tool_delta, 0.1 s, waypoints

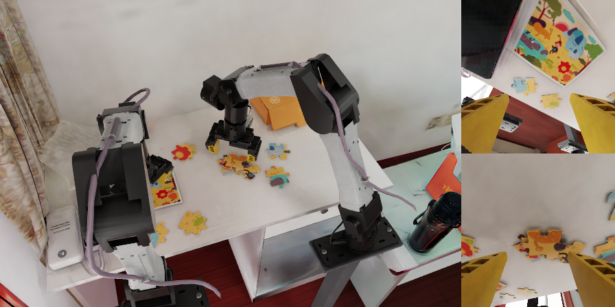R 7 816 683, -4 100 -5, 96 3 -28, 86. L -198 759 510, 1 100 -2, 55 1 84, 90. Camera 852, 0 77 64, 100 0 0

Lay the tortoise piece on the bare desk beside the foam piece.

R500509520494499502499 L501500500500501499501
